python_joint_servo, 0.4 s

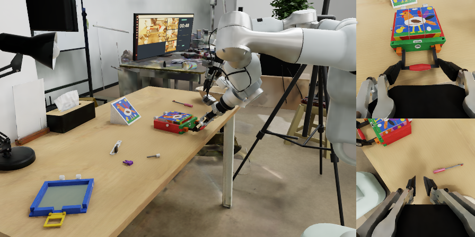R joints 40 35 -78 75 52 -41 -50, 617 -286 112, 28 32 -90, 82 -57 5, 24. L joints -34 -69 93 -107 -132 -13 -59, 545 -4 18, 68 -9 -73, -13 -99 1, 87. Camera 121 1120 484, 40 -86 -33, -91 -42 0
right.servo_j([0.690, 0.605, -1.360, 1.313, 0.902, -0.718, -0.874])
right.gripper.move(0.024)
left.servo_j([-0.600, -1.209, 1.624, -1.862, -2.308, -0.234, -1.035])
left.gripper.move(0.087)

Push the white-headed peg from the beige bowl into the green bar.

right.servo_j([0.809, 0.689, -1.557, 1.181, 0.894, -0.721, -0.930])
left.gripper.move(0.076)
